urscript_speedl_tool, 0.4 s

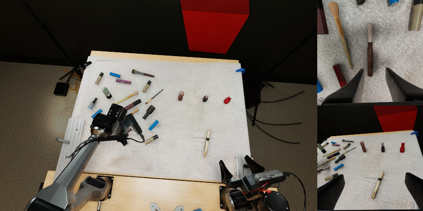R 284 673 33, -22 42 88, 97 16 17, 100. L -164 820 171, 4 100 8, 53 5 -84, 35. Camera 904, 1 94 35, 100 -1 0

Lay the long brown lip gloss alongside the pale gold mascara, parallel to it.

speedl(in_tool([0.000, 0.000, 0.000, 0.00, 0.00, 0.00]), a=5) # right
rq_move(0) # right
speedl(in_tool([0.009, -0.012, 0.031, -0.07, -0.11, 0.05]), a=5) # left
rq_move(170) # left
